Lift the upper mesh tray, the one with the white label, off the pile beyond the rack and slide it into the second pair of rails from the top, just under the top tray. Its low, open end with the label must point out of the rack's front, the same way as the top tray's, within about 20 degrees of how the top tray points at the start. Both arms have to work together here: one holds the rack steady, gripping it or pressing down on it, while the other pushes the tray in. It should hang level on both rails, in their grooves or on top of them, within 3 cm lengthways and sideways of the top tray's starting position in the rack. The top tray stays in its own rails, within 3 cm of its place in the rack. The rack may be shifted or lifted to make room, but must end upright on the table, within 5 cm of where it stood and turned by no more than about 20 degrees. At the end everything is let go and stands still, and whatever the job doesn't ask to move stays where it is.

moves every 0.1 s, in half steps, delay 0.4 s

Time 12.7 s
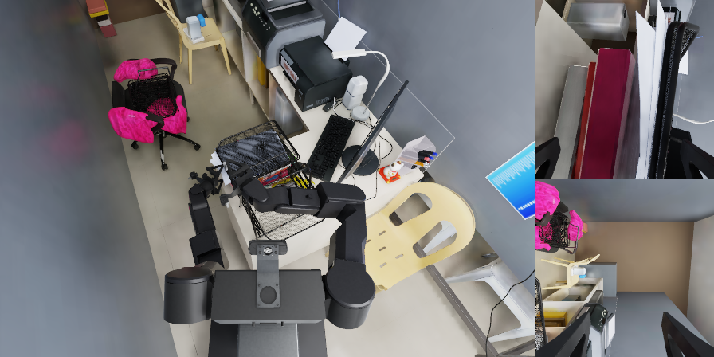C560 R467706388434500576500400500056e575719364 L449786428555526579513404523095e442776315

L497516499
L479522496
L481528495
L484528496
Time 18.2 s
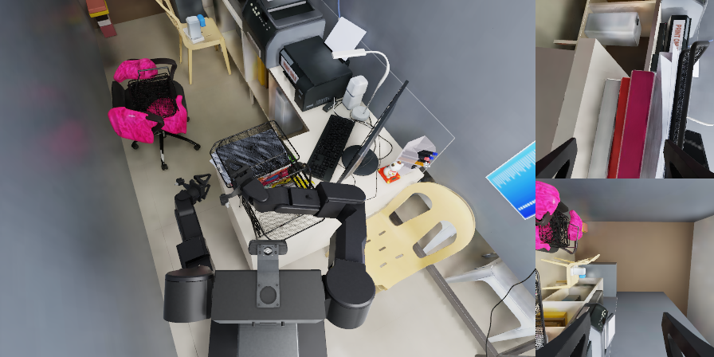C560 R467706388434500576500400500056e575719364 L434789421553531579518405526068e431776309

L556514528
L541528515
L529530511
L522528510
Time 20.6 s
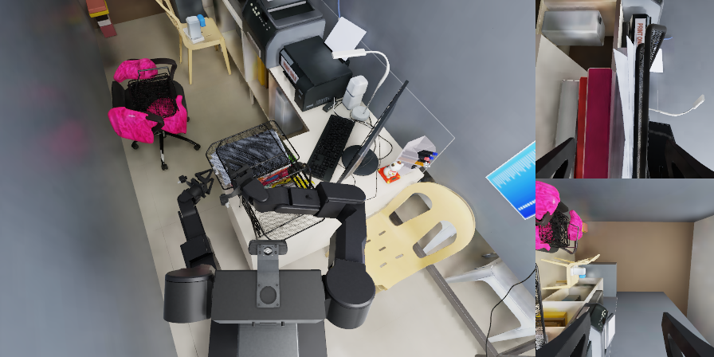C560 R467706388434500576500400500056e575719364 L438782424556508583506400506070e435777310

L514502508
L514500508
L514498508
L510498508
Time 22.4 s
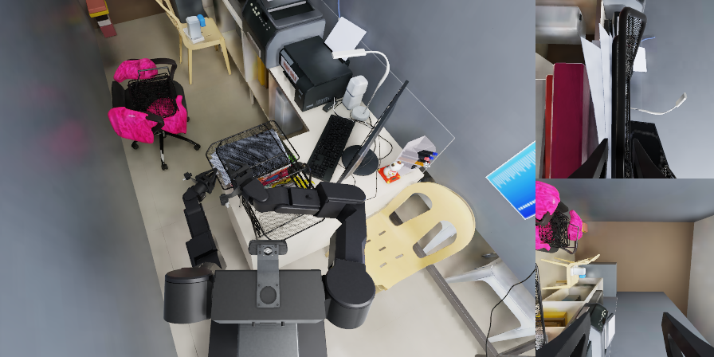C560 R467706388434500576500400500056e575719364 L444778427555499583499400499004e440777312

L507502500
L507502500
L507500500
L506502499
L506502499
L506500499
L506500499
L504500500
L504502500
L503500498
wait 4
L494484497
L486466492
L478452490
L471438489508498502497
L446436495509494504497
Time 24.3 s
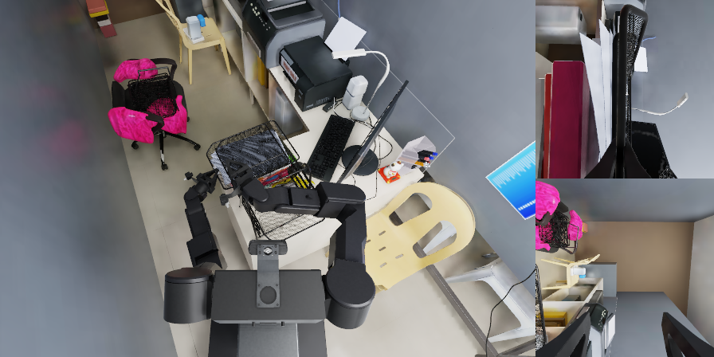C560 R467706388434500576500400500056e575719364 L444778427556500583499400500004e440777312

L423438499508490502497
L400446503509486504497
L383448510511482503497
L385450514510484501497
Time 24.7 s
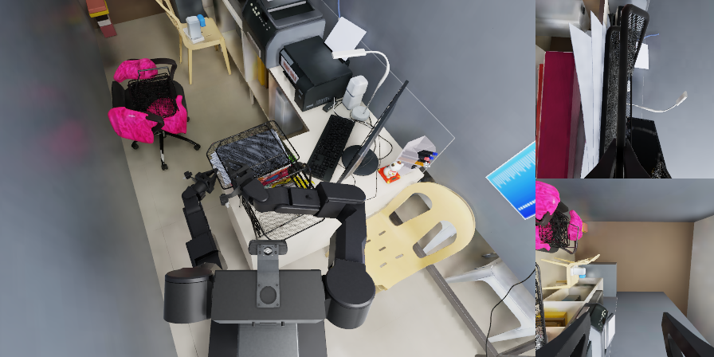C560 R467706388434500576500400500056e575719364 L444774425558502582498400504004e440777312

L401426505508480502497
L406402490507476500497
L432364470512478505497
L449348460514478508497
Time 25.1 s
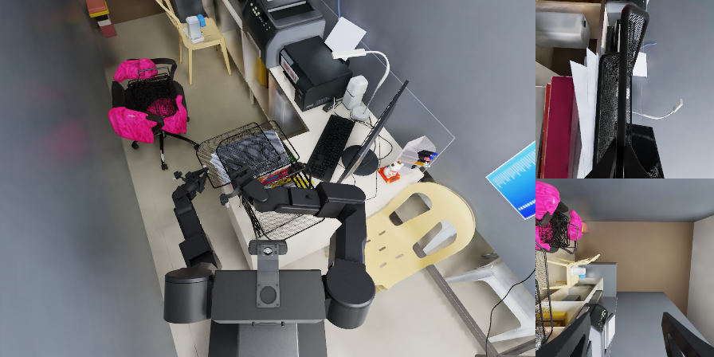C560 R467706388434500576500400500056e575719364 L432770425554503584499400503004e435776312

L464344454517476509497
L475350450515478505497
L496356449515478505497
L504350451516478507497
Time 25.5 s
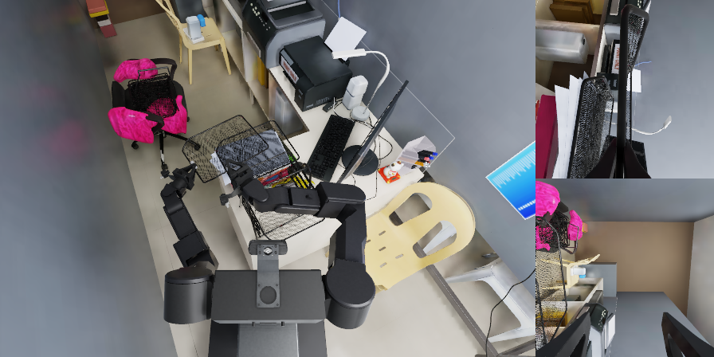C560 R467706388434500576500400500056e575719364 L422758423544505590497400507004e433775313

L525346451517478506497
L541346451518480508497
L553354448517482506497
L553358448517482506497
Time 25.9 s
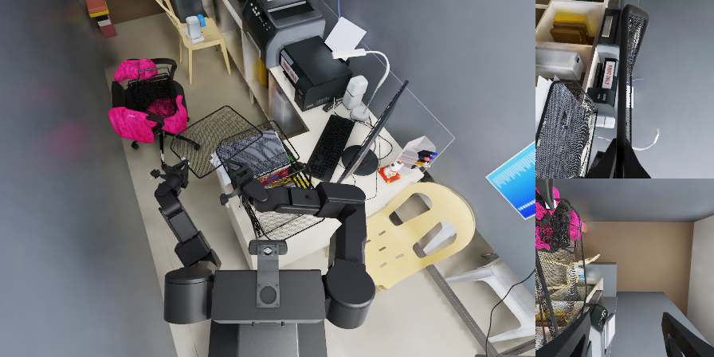C560 R467706388434500576500400500056e575719364 L420737414528507596497400508004e436775315

L530394464517488506497
L514430480519498505497
L495474491508498502497
L491484493
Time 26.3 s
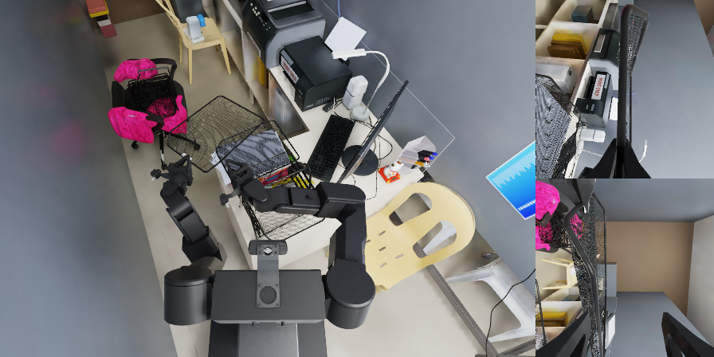C560 R467706388434500576500400500056e575719364 L429717406513508599497400508004e440773321

L491484493505498501497
L491482493506498503497
L491484493505498501497
L494488494
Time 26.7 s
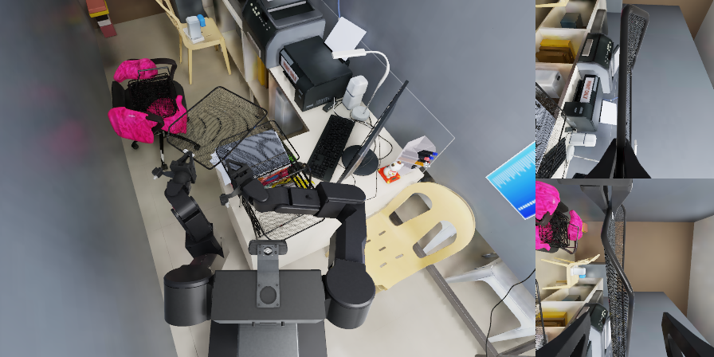C560 R467706388434500576500400500056e575719364 L431711405513503599499400503004e441771326

L494490497
L495492499
L493494500
L495496499
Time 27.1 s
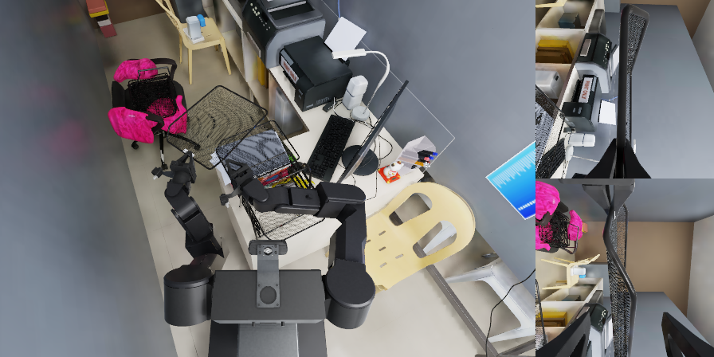C560 R467706388434500576500400500056e575719364 L431710404513501599499400501004e441771326

L496498500
hold
hold
hold
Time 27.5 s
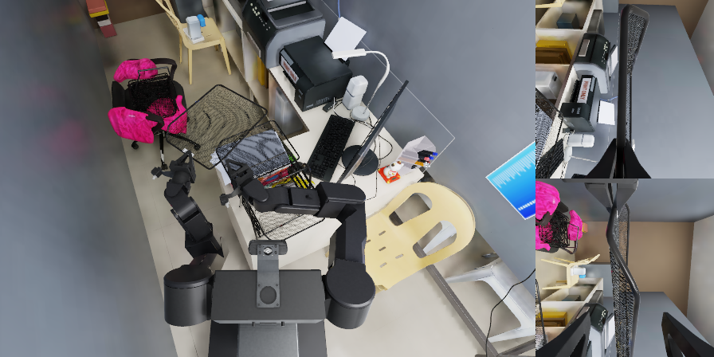C560 R467706388434500576500400500056e575719364 L431709404513500599499400500004e441770326

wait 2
R485502518
R474502534
R480504533
R485500530
R481494527
R479494528
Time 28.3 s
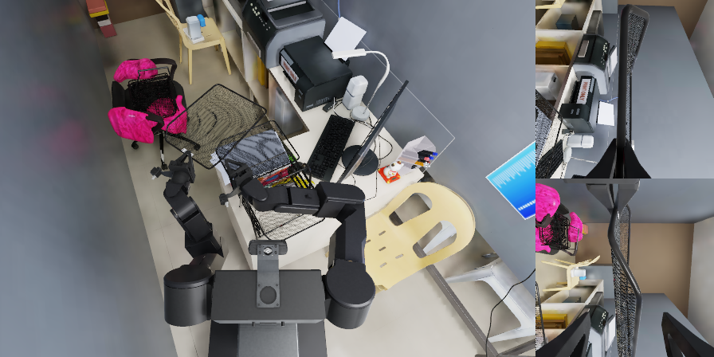C560 R464706390434500575501400501056e573719365 L431709404513500599499400500004e441770326

R486494520
R491496517
R490496515
R487494514
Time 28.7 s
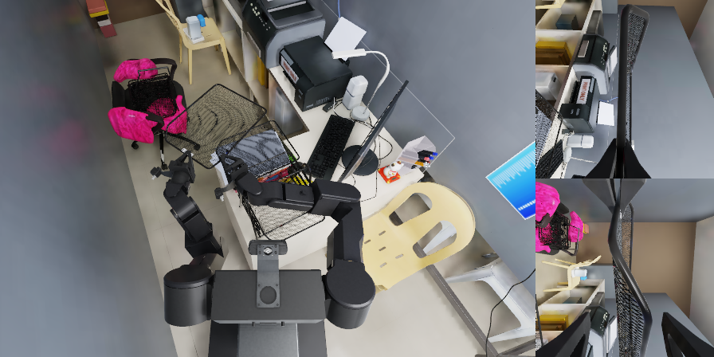C560 R461707394434501575501400501056e570719365 L431709404512500599499400500004e441770326

R489494516
R489494516
R490494515
R493494511
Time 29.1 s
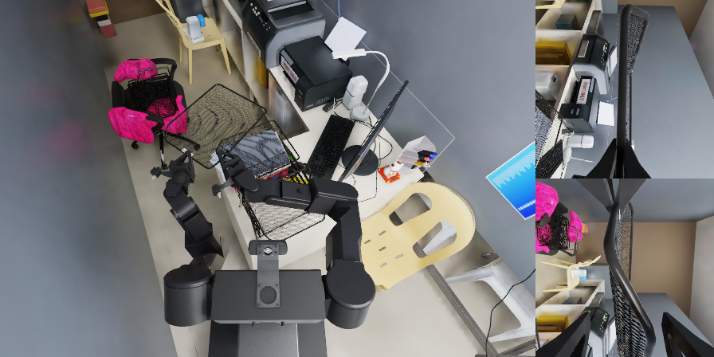C560 R459707397434501575501400502056e568718366 L431709404512500599499400500004e441770326

R497494506
R499494503
R499494503
R499494503
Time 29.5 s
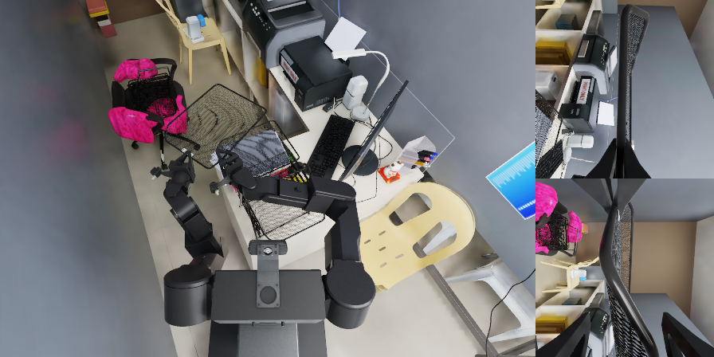C560 R457707399434501576501400502056e566718366 L431709404512500599499400500004e441770326

R499494503
R498496501
hold
hold
hold
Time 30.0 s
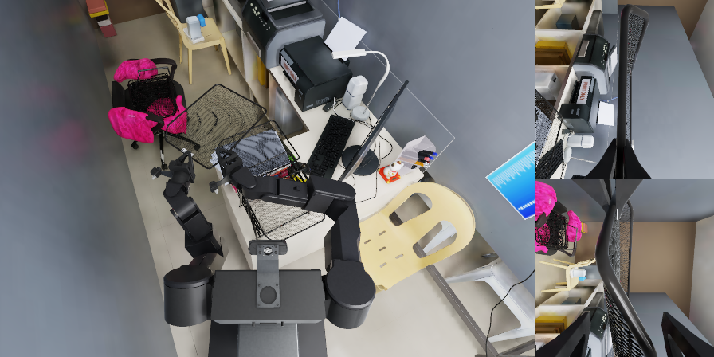C560 R457706400435500576501400501056e566718367 L431709404513500599499400500004e441770326

R500500500500500500460
R500500500500500500460
R500502500500500500460
R500500500500500500472
R500500500500500500472
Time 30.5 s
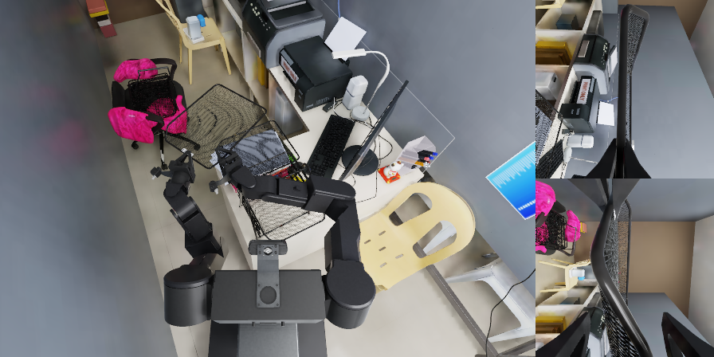C560 R457706400435500576501400501049e566717367 L431709404513500599499400500004e441770326

R500500500500500500472
hold
hold
hold
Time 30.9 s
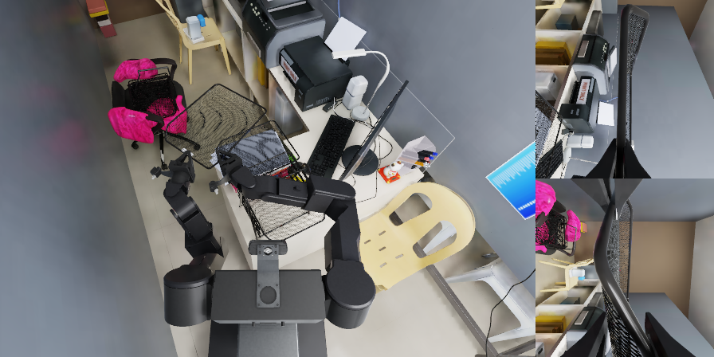C560 R457706400435500576501400501029e566717367 L431708404512500599500400500004e441770326

hold
R503500501 L500502496500500500527
R506500503 L499502494500500500527
R524498509 L491504477500500500520
R541492518 L486506464
R568492518501498502490 L479508452
R583492512501496502490 L481514448
R566488501 L486514460
R556482481501488506490 L497526467499502510500
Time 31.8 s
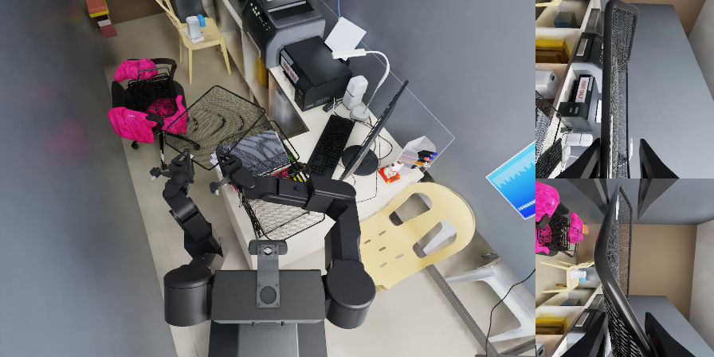C560 R458708400433501575499400501029e568717366 L430708402514499599499400499030e440770326

R553484460501478506490 L507536468498506517500
R575488458503480505490 L507550461496506521500
R561490481500490504490 L504538472496504514500
R554490478500490504490 L507536477496504514500
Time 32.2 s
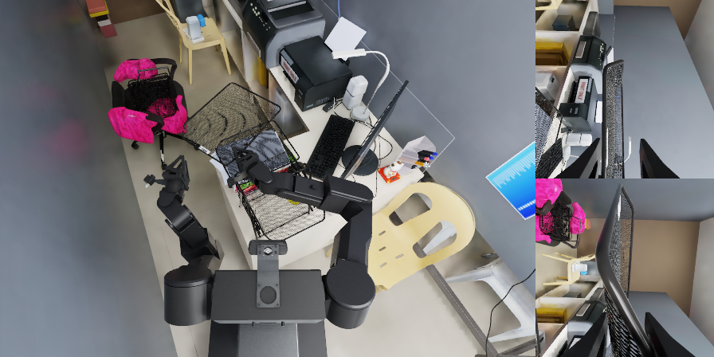C560 R471709404431502572498400501029e584716362 L428707395514497599502400496030e436773320

R555486463501482506490 L516536479499508519500
R575486461503482505490 L518550475497508523500e501522427
R561488481502492503490 L514544480495506515500e506516448
R555488479500490504490 L513540483494504513500
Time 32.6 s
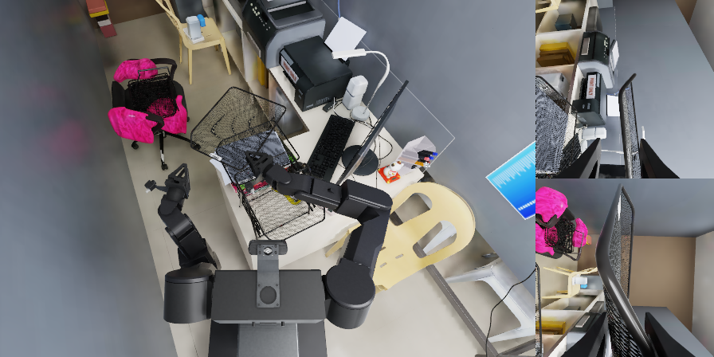C560 R482710401425502566498400501029e596715356 L429712390518498598512401496030e435776311

R552484462501480506490 L517540481497506518500
R575490465502482503490 L519554477497508523500
R560490483502492503490 L515544482495508515500
R552490479500492504490 L517544485494508513500
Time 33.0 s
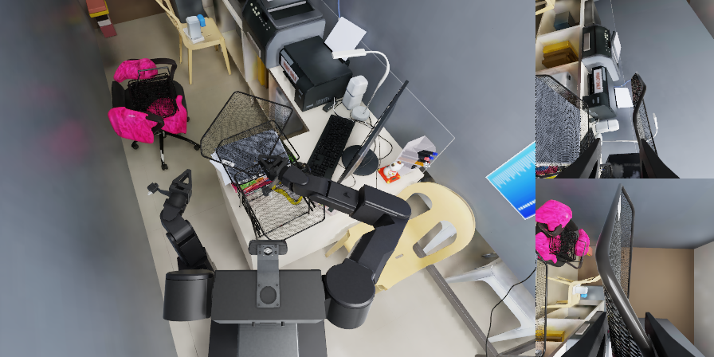C560 R493711396417502556498400501029e610712347 L432716387524498597526404492030e434779300

R553488464501482506490 L520540483498510520500
R574490464502484503490 L525560479493512523500
R560490483 L515552486490508515500
R548490474500492504490 L516548488492506514500e500502456
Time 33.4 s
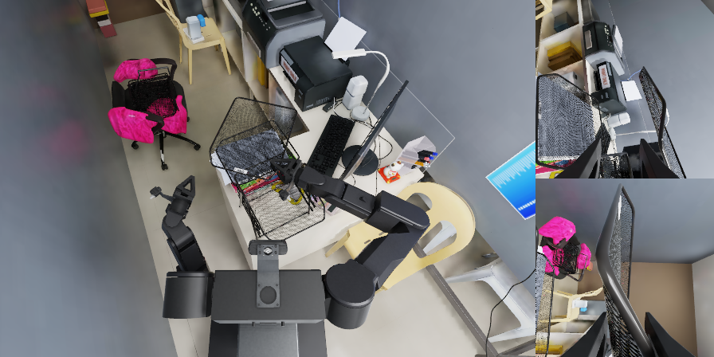C560 R504711393412502548498400500029e619710339 L434721383527499596537408489030e433781292

R546490457501482506490 L521548485495508519500e501500451
R567492456502486503490 L523564480492510518500
R555494475501494502490 L518556487491508512500
R543492466501492502490 L514550487492506514500
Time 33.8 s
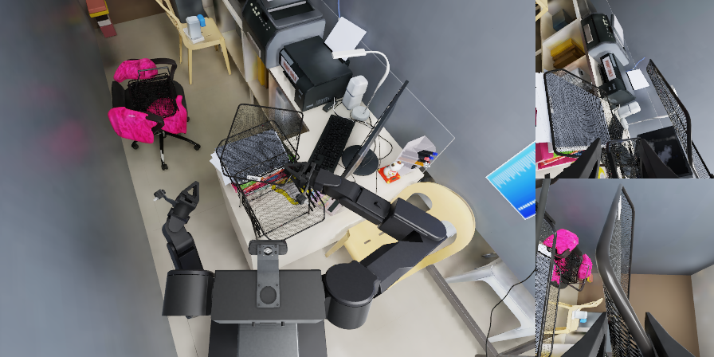C560 R515712388408502539498400500029e627707329 L437725380532502595549414485030e430781283

R542490452500486504490 L519548484496508521500
R559494447500486504490 L520562479493510523500
R544496465501492502490 L513554486490506515500
R536496463501492502490 L514548487490506515500
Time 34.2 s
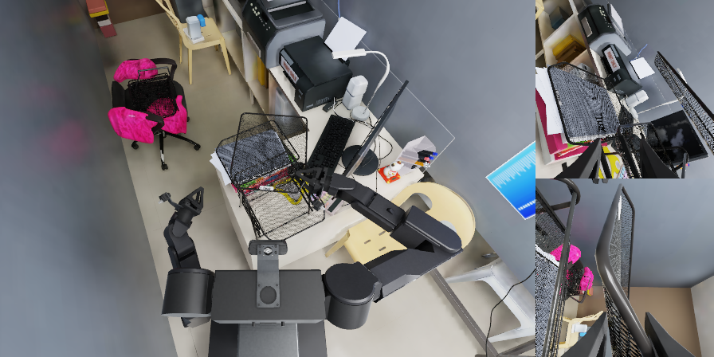C560 R525713381405501530499400500029e633704319 L440730377537505593558421481030e429780276

R539492447502488503490 L520548483495508519500
R553498441499488503490 L522560478494510522500e490488450
R536498458498492501490 L515554482490506515500
R529498458499492503490 L514550485492506514500
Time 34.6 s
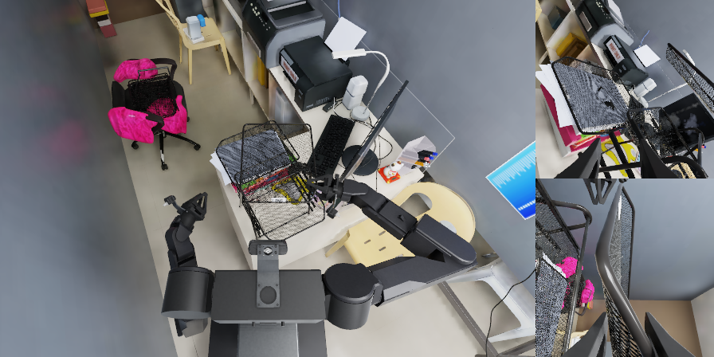C560 R534714373402501521499400500029e637700310 L443735374540509591568430477030e426779269

R535498445500486504490 L521548481496510521500
R551506437497486502490 L520562474493510523500
R535504461496494500490 L513552483491506512500
R532502463498494501490 L515548482492506514500
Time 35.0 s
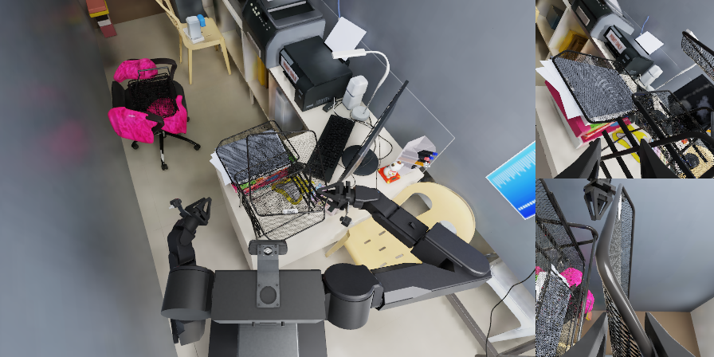C560 R543715365401500513500400499029e640695301 L446740372543513590575440473030e423777264

R537502448499490503490 L520548479496508521500
R549510441497490502490 L523558472493510523500
R535506461496494500490 L516550479492508514500
R529506462496496500490 L514546480492508514500
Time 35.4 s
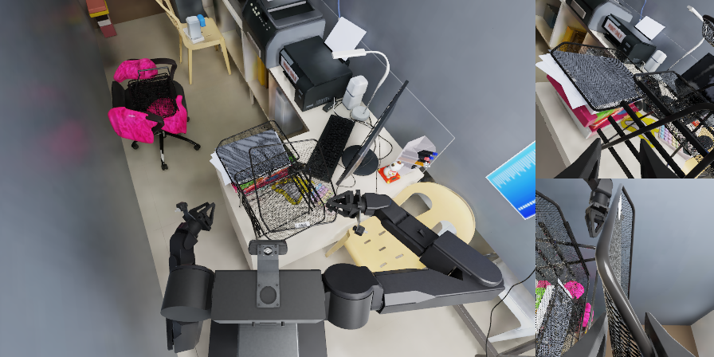C560 R550716355400500504500400499029e641690293 L448745369545518588581450469030e420775259

R535504449498494504490 L517550478493508520500
R545514439496494500490 L523558472494510522500e495488468
R530510459 L517548478494508513500
R522510459497498502490 L515548478494506513500
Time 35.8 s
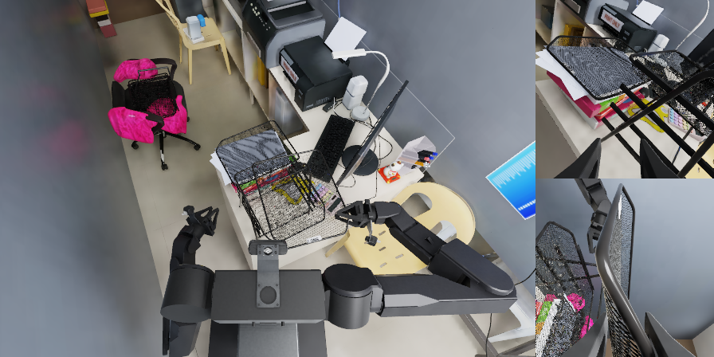C560 R558717346400500496500400499029e642684287 L451750366547523586585462464030e418773256

R529510446499494503490 L520550474495508519500
R538520434495494499490 L526558469493512520500
R525514455 L518546475495508515500
R520514458 L522550473497508511500
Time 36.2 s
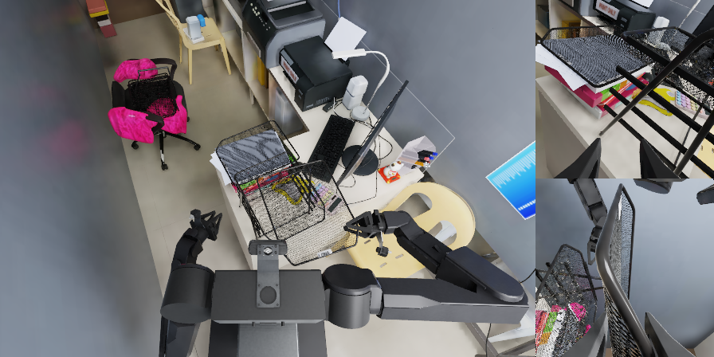C560 R565719336400499490502400497029e641678282 L454755363547528584588476459030e416772252

R523516445498498501490 L530556468502512515500
R530524429495496499490 L536570463499516514500
R519516454 L525556471496510509500
R519514457e495478507 L524552474501510502500
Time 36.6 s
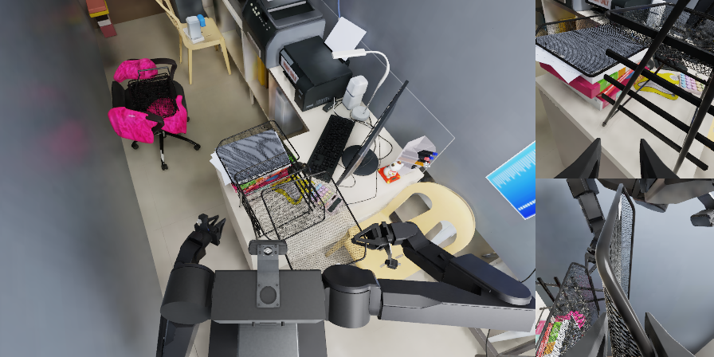C560 R570722326401499487502400499029e640674279 L457760360548531582588487454030e415770250

R522514443498498501490e494480510 L533548474510514497500
R527524431492496498490 L536564467504516495500
R520512458 L526556473498510497500
R518516455 L525548476499508494500
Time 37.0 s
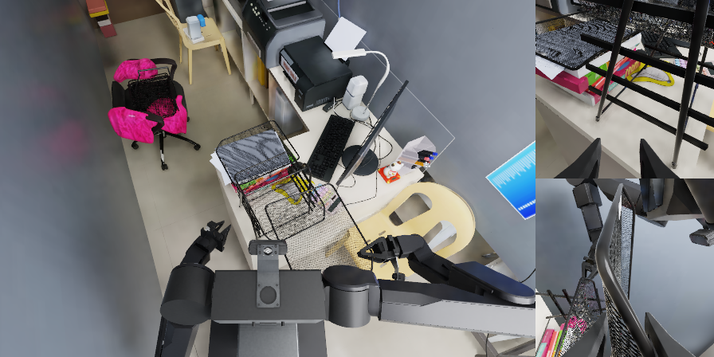C560 R574726315401498485503400497029e640671278 L463766357553527580584499445030e415769246

R522516443498498501490 L531542477506512490500
R528522428495498499490 L535550473505514488500
R519516454 L525548479500508493500
R514532469495500499490e504520523 L525544479499508491500
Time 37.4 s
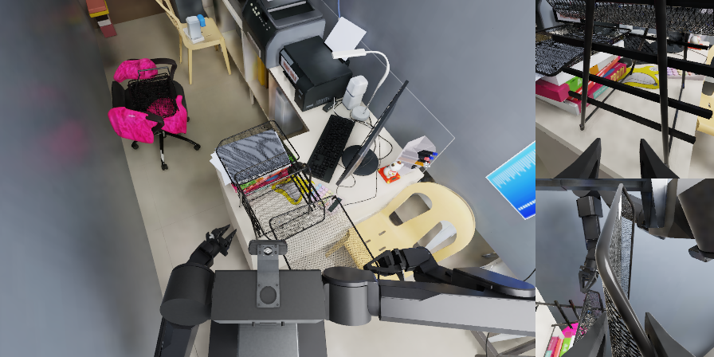C560 R578729306402498483502400499029e639669280 L467771354560520578579501439030e415768245

R509552472e510544533 L534540475506512487500
R507568468494496501490 L540548477508512486500
R504570484496496500490 L526542485499506491500
R501572495 L516528491494502497500
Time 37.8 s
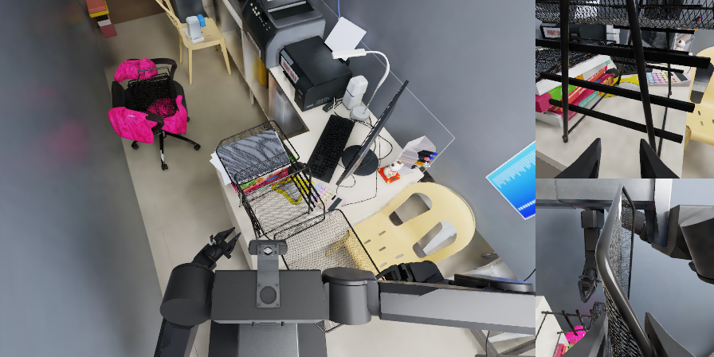C560 R583733295402499481501400499029e640671281 L472774352567508574574502433030e415768245

R497574502498498501490 L510510494
R497550499 L510508494
R494548506 L510508494
R493554511498500501490 L510508494
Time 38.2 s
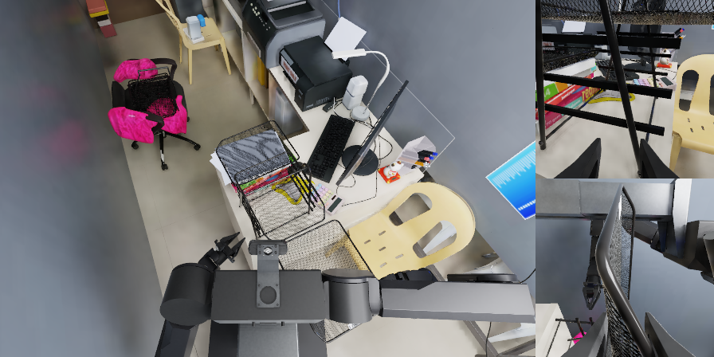C560 R584748291403499478501400499029e641682288 L476780349571500570570502429030e416769245

R489568513499496503490 L509508495
R482542536 L504508495
R479514552 L502506496
R478496562505504504490 L502504496
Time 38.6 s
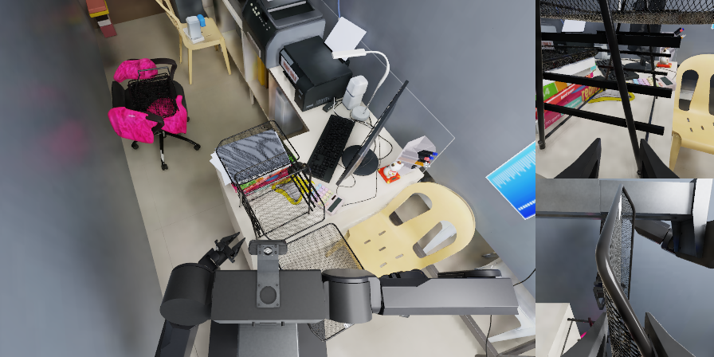C560 R584758293403500476501400499029e641692292 L476780349572500570570502428030e416769245

R482490545507504505490 L501502497
R478490534504500507490
R481490532
R479486540506502506490
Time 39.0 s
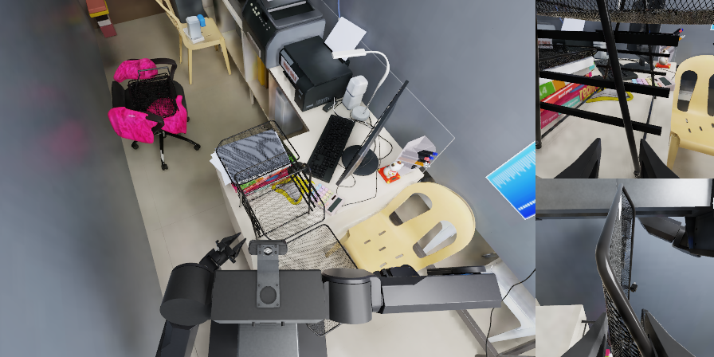C560 R581767300403501475499400501029e640701296 L477780349572500570570501428030e417769245

R480486533506502506490
R484486523504502507490
R483486522502502508490
R482486525503502505490
